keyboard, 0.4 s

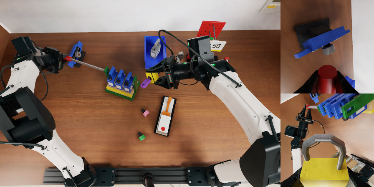R 38 553 293, -90 43 9, 32 78 -53, 44. L -361 671 453, 25 71 66, 25 -71 66, 21. Camera 790, -1 93 37, 100 1 0

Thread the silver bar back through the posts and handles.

R> x13 L> d36 s14 x13
